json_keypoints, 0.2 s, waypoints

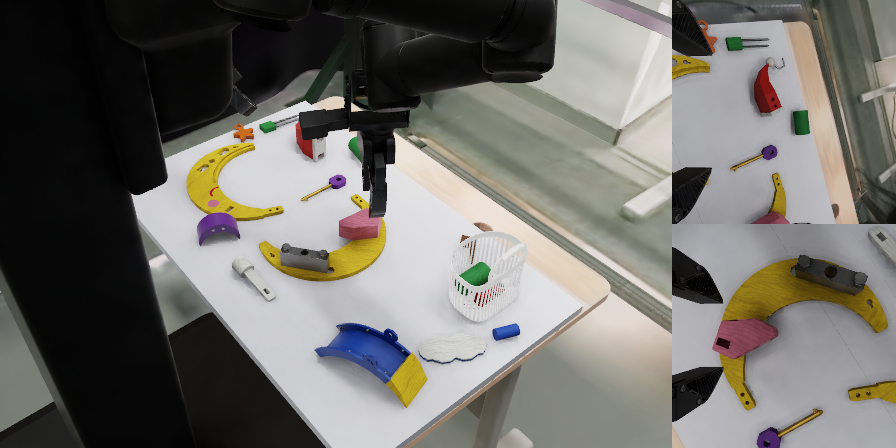R 312 -13 84, 2 2 -100, 52 85 2, 68. L 241 266 175, 55 -17 -82, -30 -95 -1, 107. Camera -320 -720 898, 45 58 -68, 79 -61 0
{"right": {"points": [309.9, -15.3, 204.0, 289.4, -51.0, 83.1, 334.9, 24.1, 85.1]}, "left": {"points": [175.6, 286.1, 273.4, 222.0, 205.8, 174.3, 260.1, 326.6, 175.2]}}

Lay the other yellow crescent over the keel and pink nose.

{"right": {"points": [301.7, -41.8, 209.6, 274.2, -69.4, 86.7, 335.0, 2.0, 93.0]}, "left": {"points": [171.4, 297.2, 264.1, 203.0, 214.0, 161.4, 259.9, 328.1, 165.7]}}
